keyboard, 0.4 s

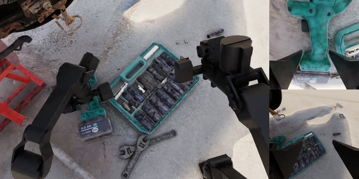R 181 565 273, -22 66 72, 96 2 27, 86. L -172 790 175, 1 99 -14, 94 4 34, 75. Camera 850, 0 96 29, 100 0 0

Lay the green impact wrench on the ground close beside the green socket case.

L> d1 f6
